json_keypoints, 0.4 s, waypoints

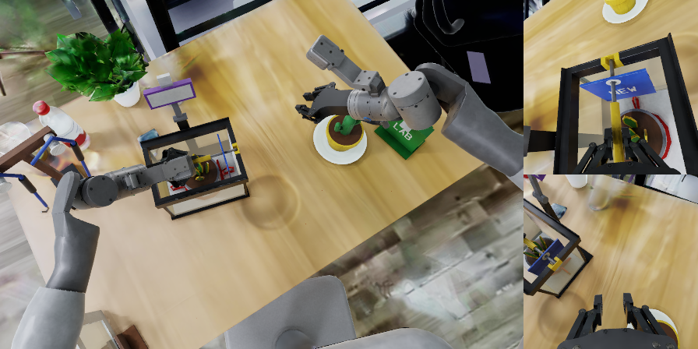R 547 -77 309, 49 51 -71, 72 -69 0, 26. L 511 186 175, 36 -68 -64, -92 -12 -38, 12. Camera 177 83 1025, 31 -6 -95, -18 -98 0
{"right": {"points": [488.7, -138.3, 394.2, 530.5, -61.3, 309.0, 563.5, -92.7, 309.1]}, "left": {"points": [468.2, 266.9, 252.5, 496.3, 183.7, 169.2, 525.4, 187.4, 181.3]}}

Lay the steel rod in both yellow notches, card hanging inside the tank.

{"right": {"points": [488.6, -138.2, 394.0, 530.2, -61.0, 308.8, 563.5, -92.7, 308.8]}, "left": {"points": [467.6, 267.0, 250.2, 488.4, 182.9, 163.8, 532.0, 188.4, 182.0]}}
